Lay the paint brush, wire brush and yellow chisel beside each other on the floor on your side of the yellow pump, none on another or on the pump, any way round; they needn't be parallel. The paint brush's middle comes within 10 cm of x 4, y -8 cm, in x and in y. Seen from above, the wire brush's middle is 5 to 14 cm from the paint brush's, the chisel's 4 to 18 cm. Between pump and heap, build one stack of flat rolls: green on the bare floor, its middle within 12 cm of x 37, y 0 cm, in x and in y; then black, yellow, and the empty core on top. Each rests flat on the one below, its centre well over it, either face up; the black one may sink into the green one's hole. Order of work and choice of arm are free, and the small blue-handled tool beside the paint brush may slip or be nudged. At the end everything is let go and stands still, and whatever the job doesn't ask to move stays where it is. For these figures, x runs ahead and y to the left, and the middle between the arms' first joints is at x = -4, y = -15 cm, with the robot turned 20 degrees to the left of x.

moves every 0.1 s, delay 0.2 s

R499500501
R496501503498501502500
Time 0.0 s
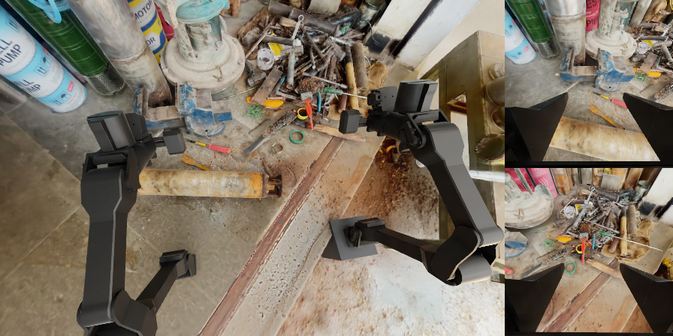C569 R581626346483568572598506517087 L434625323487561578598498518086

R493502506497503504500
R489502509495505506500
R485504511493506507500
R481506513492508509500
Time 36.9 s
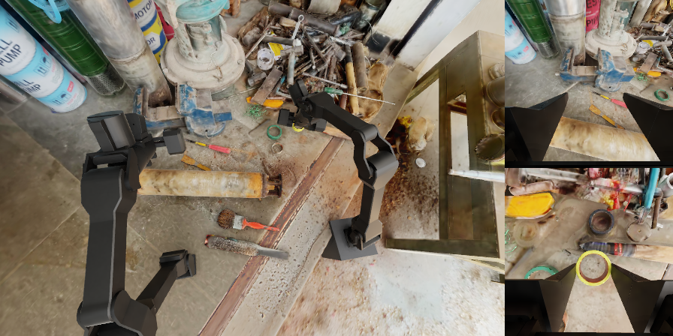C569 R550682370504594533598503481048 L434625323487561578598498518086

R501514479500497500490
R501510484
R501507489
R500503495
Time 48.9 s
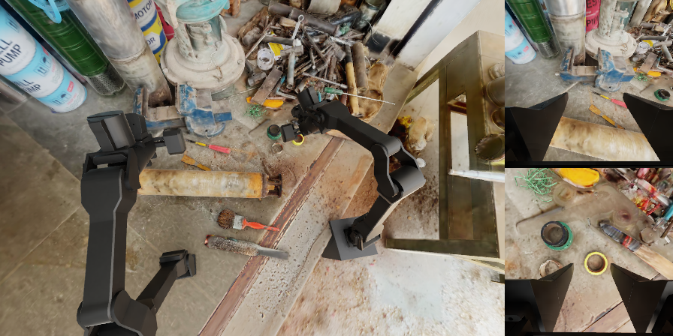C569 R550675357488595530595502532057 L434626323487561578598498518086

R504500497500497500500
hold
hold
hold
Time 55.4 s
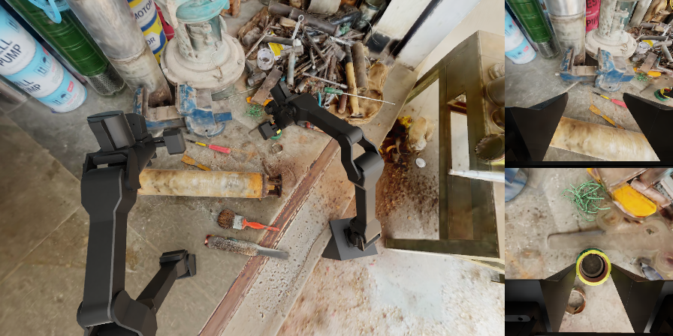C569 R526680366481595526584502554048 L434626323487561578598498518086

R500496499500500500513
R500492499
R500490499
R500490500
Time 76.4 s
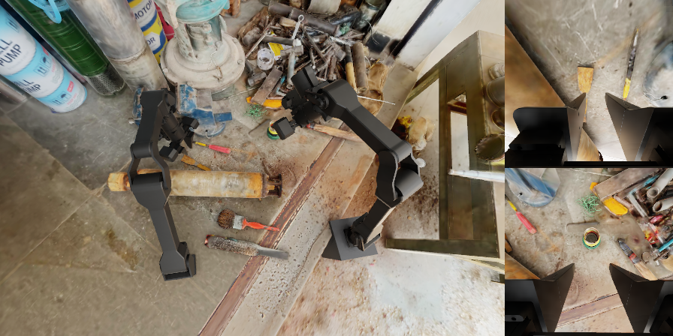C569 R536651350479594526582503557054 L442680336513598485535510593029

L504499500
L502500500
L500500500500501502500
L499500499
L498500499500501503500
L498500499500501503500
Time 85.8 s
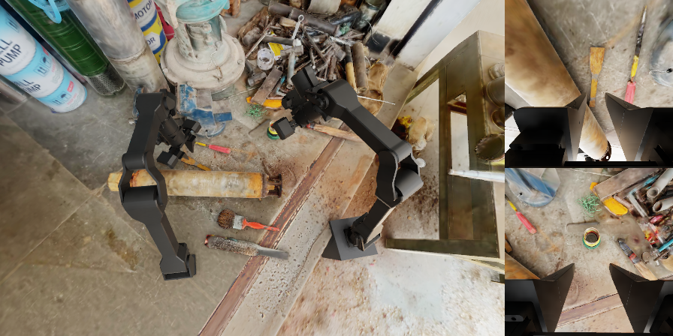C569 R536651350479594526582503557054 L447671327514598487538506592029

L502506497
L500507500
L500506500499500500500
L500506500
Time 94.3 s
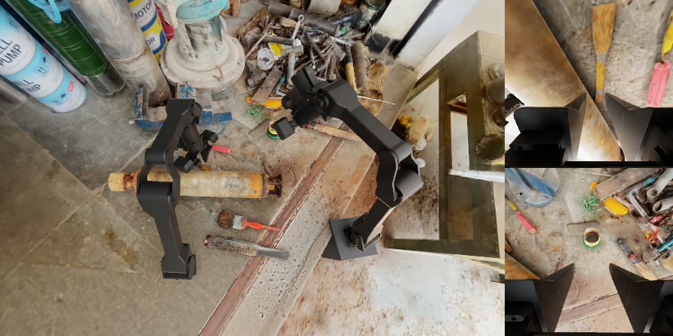C569 R536651350479594526582503557054 L458678321507596472545522587029

hold
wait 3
L500505501
L500510502499500501500
L501508501
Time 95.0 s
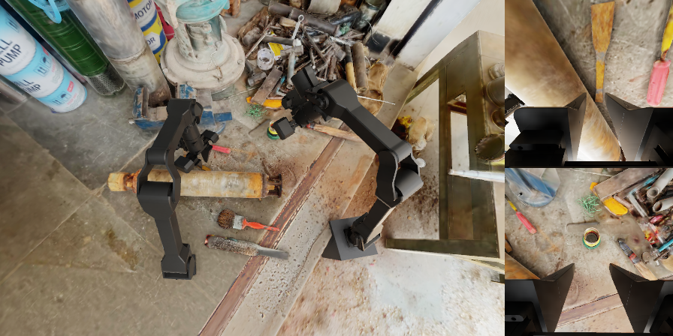C569 R536651350479594526582503557054 L459678321507596472545522586029

L500507500
L500508501499500501500
L499509501
L500508501
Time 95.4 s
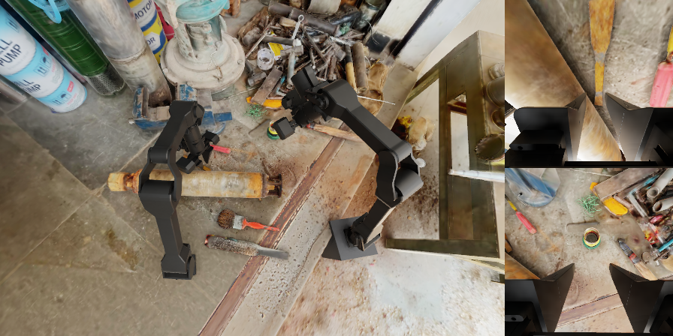C569 R536651350479594526582503557054 L459681321506596471545523586029

L500507500499500501500
L500507500
L500506500
L500505500
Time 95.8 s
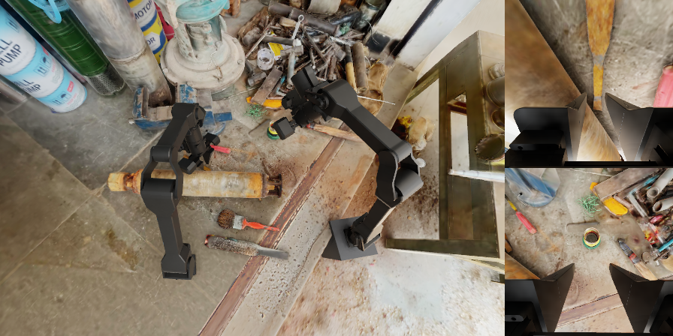C569 R536651350479594526582503557054 L459684322505595470545525586029

L500505499
L500505500499500501500
L500505500
L500505500
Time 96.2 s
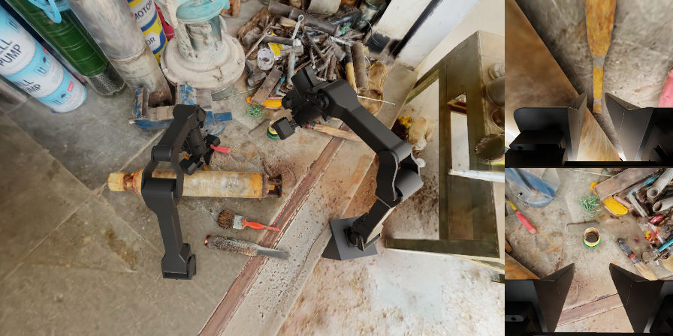C569 R536651350479594526582503557054 L458686321505595470545525586029

L500504500
L500504500
L500505500499500500500
L500505500
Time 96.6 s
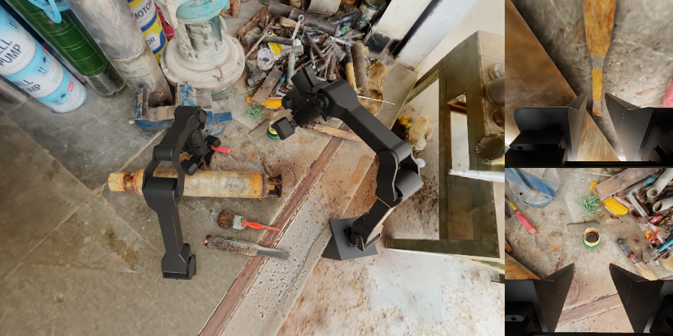C569 R536651350479594526582503557054 L459688321504595469545526585029

L500505500
L500504500499500501500
L500505500
L500503500
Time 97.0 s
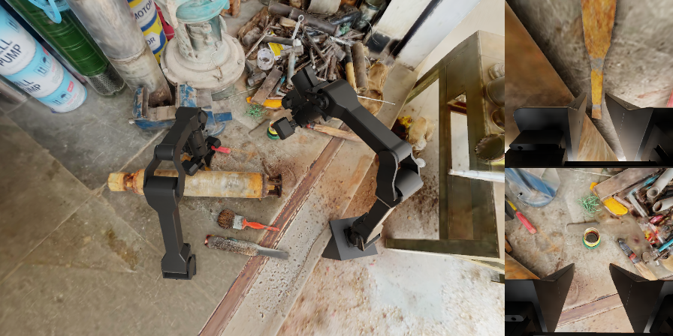C569 R536651350479594526582503557054 L459690321504595468545527585029

hold
hold
hold
L500500501500495500471
L500501501500490500471
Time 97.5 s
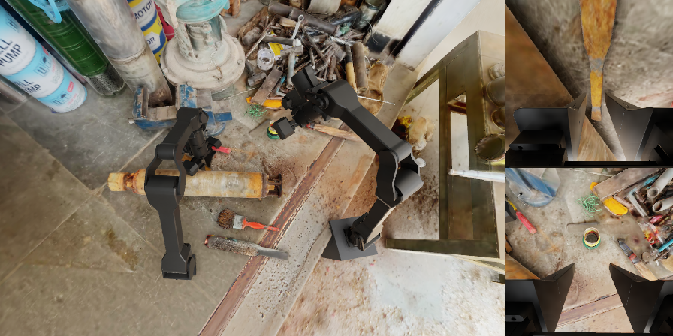C569 R536651350479594526582503557054 L459691321504594467545528585029

L500501500500492500485
L500501499500497499486
L500501500500500500486
L500501500500500500486
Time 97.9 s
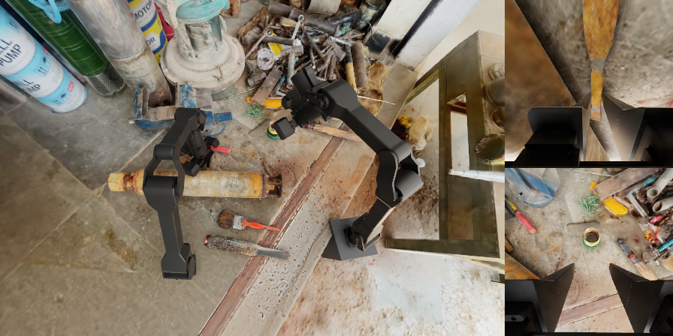C569 R536651350479594526582503557054 L459691321506594468536528589014

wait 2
L500498501501499500490
L500495502501498499490
L500491503504497498490
L500488506507496497490
L500486506507497497490
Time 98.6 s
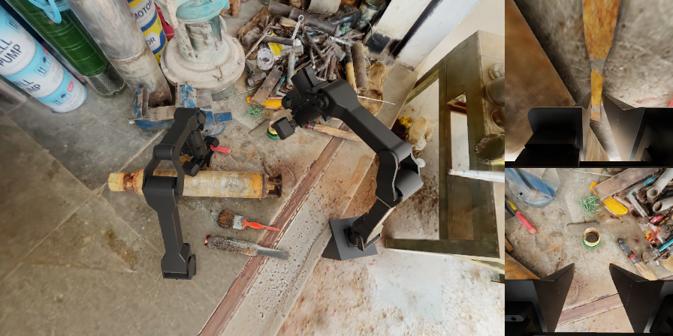C569 R536651350479594526582503557054 L459690322507595469536526590014

L501486505507498497490
L501485503506500497490
L500485502506500498490
L500485501504500498490
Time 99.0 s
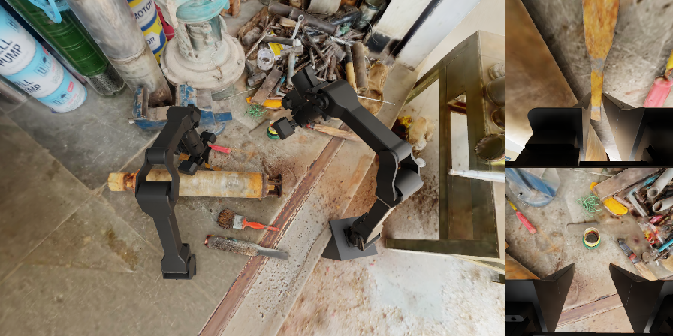C569 R536651350479594526582503557054 L459685324512597478533517593014

L500485500503500499490
L501490501
L500495501
hold
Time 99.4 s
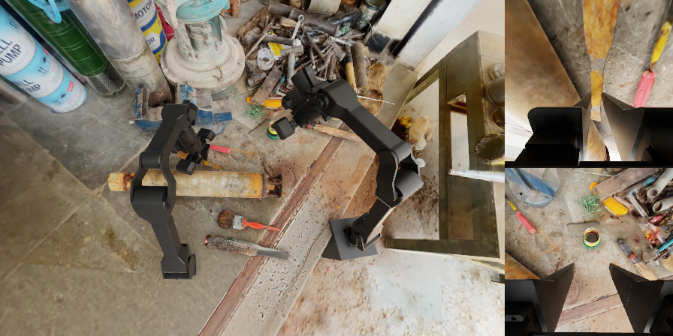C569 R536651350479594526582503557054 L459680325514598483533512594014

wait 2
L500485498502500500490
L501454492507500499490
L501430484511500498490
L501440483510500499490
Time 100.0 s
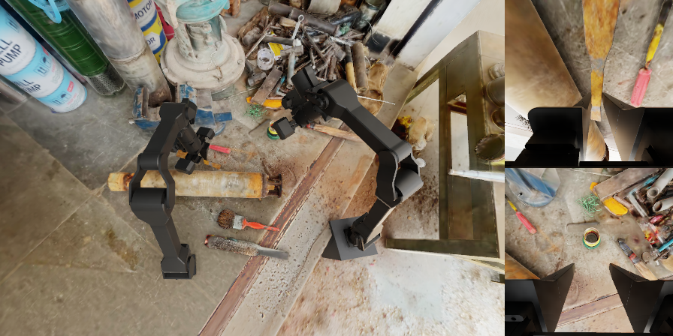C569 R536651350479594526582503557054 L459675324514598485533509594014

L501472490504500499490
L500495497
hold
hold
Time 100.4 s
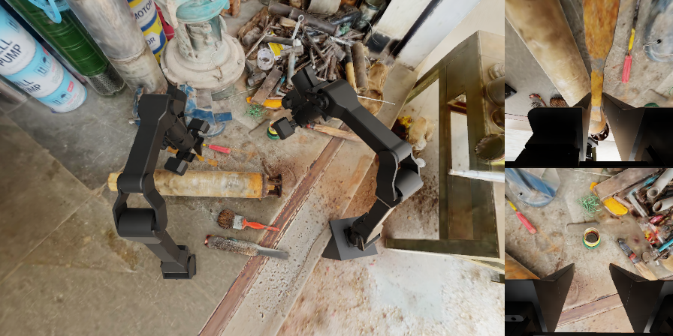C569 R536651350479594526582503557054 L459656319516599495534500594014

hold
L503500500
L510500497
L520502493
L529502488499498500490
L537503482
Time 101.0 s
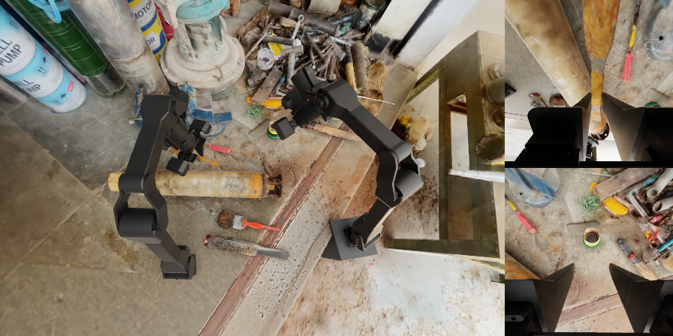C569 R536651350479594526582503557054 L463657318516599494534500594014

L543504477499498499490
L547505470498498499490
L549506463498497499490
L548507457497497499490
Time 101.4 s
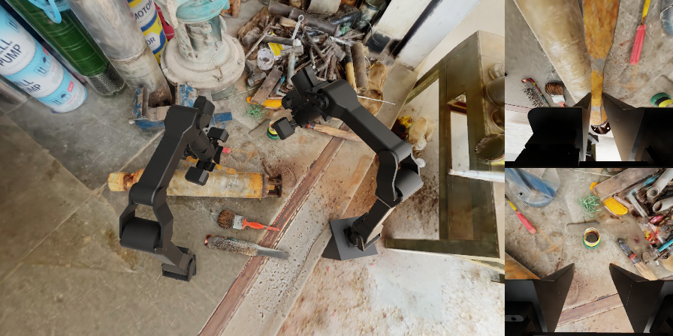C569 R536651350479594526582503557054 L477658311516599493532501595014

L546509451497497499490
L541510445496497499490
L537511440496497500490
L530512438496497500490
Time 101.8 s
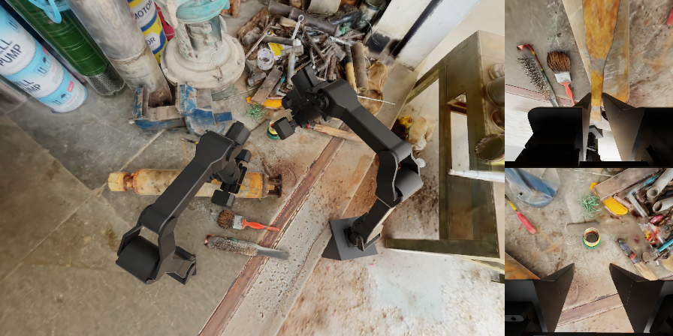C569 R536651350479594526582503557054 L496661293517598490528505596014

L523513436495497500490
L515514437495497500490
L509515439495497500490
L503515442495498501490
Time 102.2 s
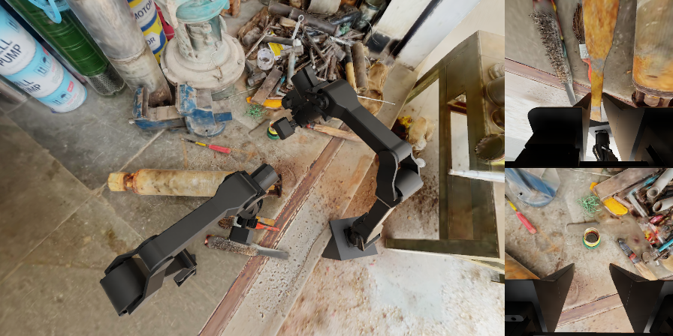C569 R536651350479594526582503557054 L507666268516598485524511596014

L498515447495498501490
L494514453495498502490
L492513459496498502490
L491511466496498502490
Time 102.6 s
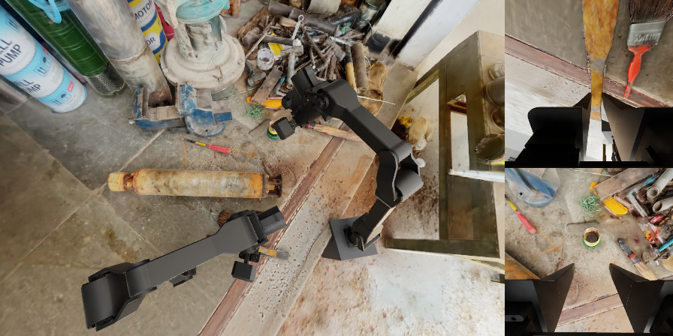C569 R536651350479594526582503557054 L508672243515597479521518596014

L491510473497499501490
L493507482
L495504489499500500490
L498502496
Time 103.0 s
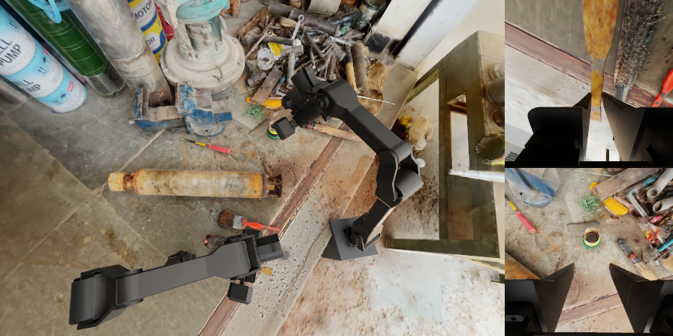C569 R536651350479594526582503557054 L505676233514596476519522596014

hold
hold
hold
hold
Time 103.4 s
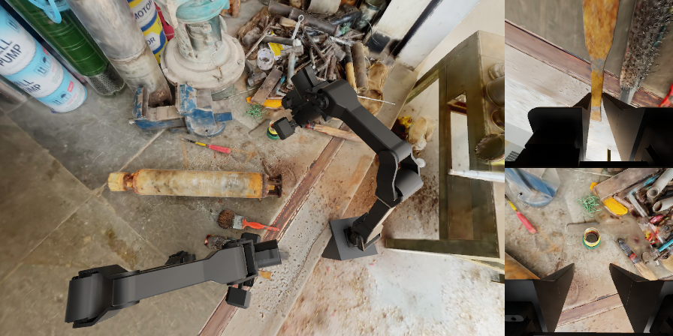C569 R536651350479594526582503557054 L504676231514596475519522596014

L501509500
L502529501
L501543500
L498537500
L499517500
L501503500
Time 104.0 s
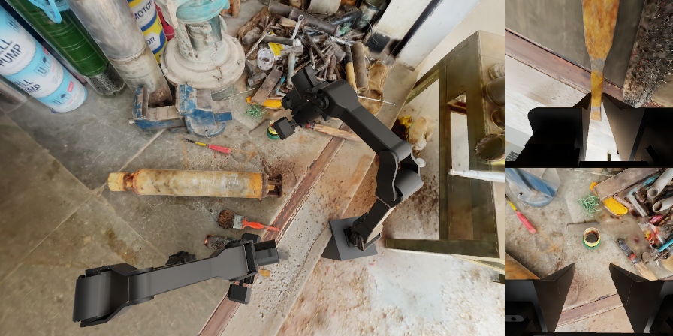C569 R536651350479594526582503557054 L505687231514596475519522596014

hold
hold
hold
L500501501500500500517
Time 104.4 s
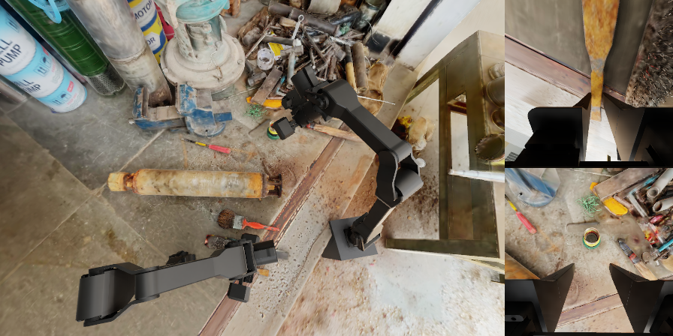C569 R536651350479594526582503557054 L504690231514596475519522596014

L500501501500499500517
L500501500500500500516
hold
L500495499
L500489500
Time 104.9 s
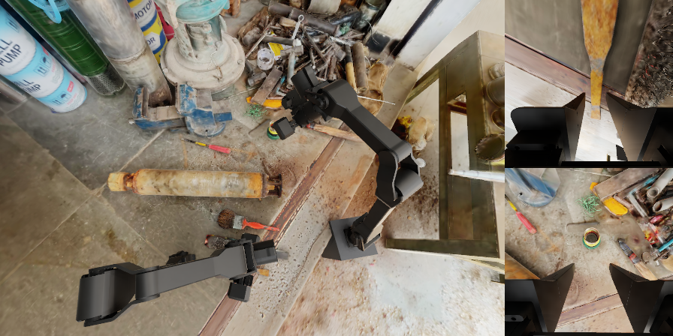C569 R536651350479594526582503557054 L504690231514596475519522596031

L499486500
L499486500
L500486500
L499486500
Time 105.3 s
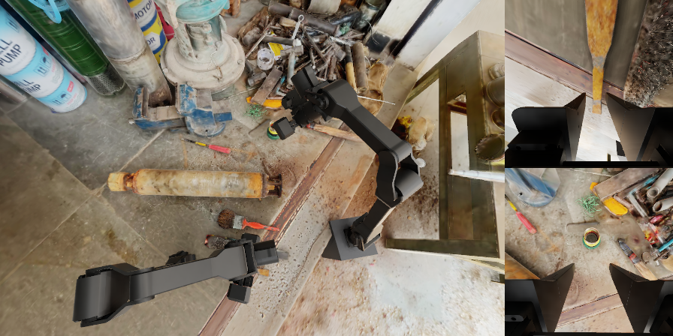C569 R536651350479594526582503557054 L504686231514596475519522596030

L499486500
L499486500
L500486499
L500486499
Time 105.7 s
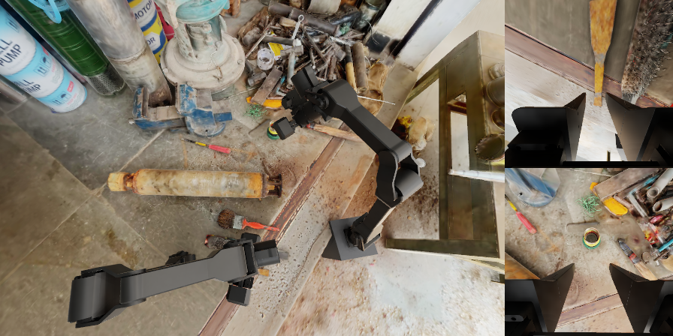C569 R536651350479594526582503557054 L504680231514596475519522596030

L500486500
L499487500
L499487500
L499487500
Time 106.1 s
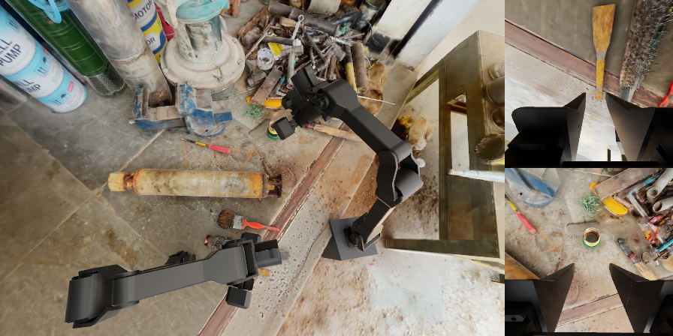C569 R536651350479594526582503557054 L504675231514596475519522596030

L499486500
L499486499
L500486500
L499487500
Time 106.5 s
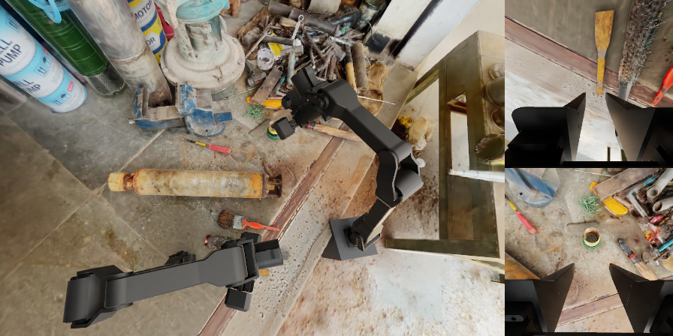C569 R536651350479594526582503557054 L504669231514596475519522596030

L499492500
L500497500
L500500500
hold
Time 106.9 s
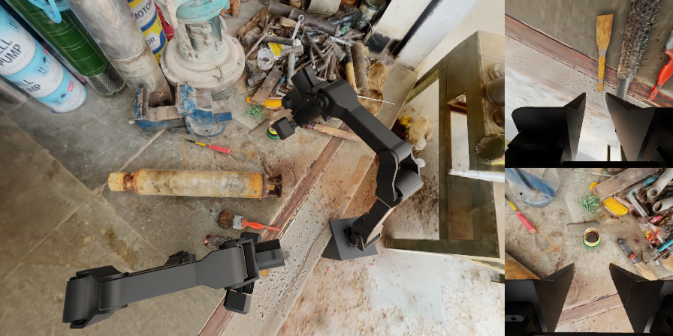C569 R536651350479594526582503557054 L504665231514596475519522596030

hold
hold
hold
hold
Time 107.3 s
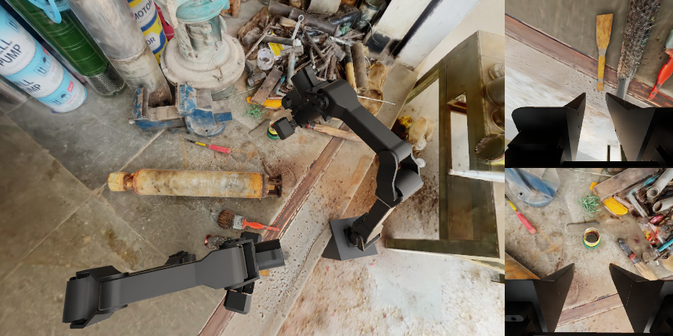C569 R536651350479594526582503557054 L504665231514596475519522596030

hold
hold
hold
hold
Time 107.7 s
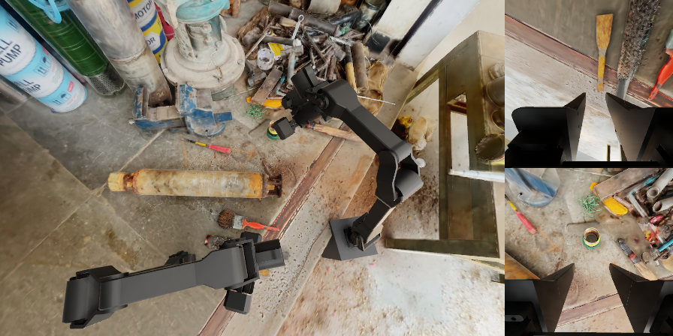C569 R536651350479594526582503557054 L504665231514596475519522596030

hold
hold
hold
hold
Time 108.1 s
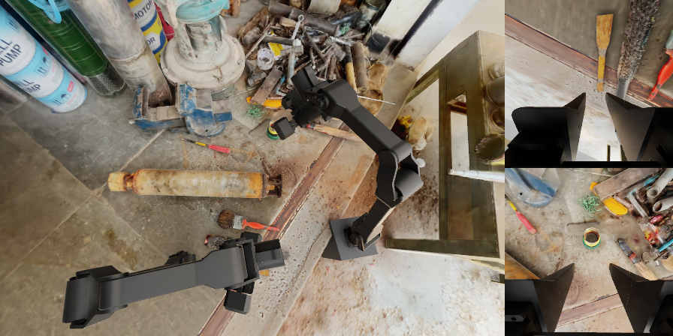C569 R536651350479594526582503557054 L504665231514596475519522596030

done
